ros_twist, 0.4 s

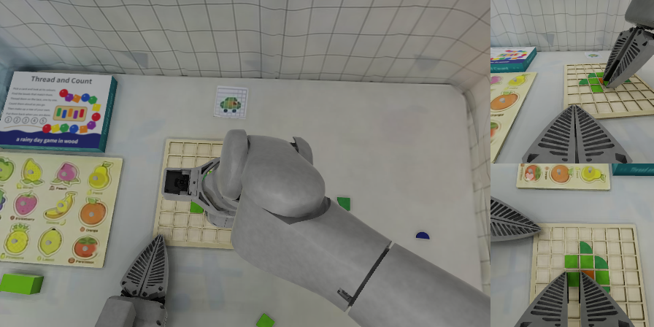R 564 68 29, 1 26 -97, 100 -6 0, 20. L 491 167 19, 86 -12 -50, -14 -99 0, 0. Camera 480 -10 683, 24 2 -97, 0 -100 -2

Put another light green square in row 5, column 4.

right_twist: {linear: {x: 0.000, y: 0.001, z: -0.002}, angular: {x: 0.00, y: 0.00, z: 0.00}}
right_gripper: {position: 0.017}
left_twist: {linear: {x: 0.000, y: 0.000, z: 0.000}, angular: {x: 0.00, y: 0.00, z: 0.00}}
left_gripper: {position: 0.000}
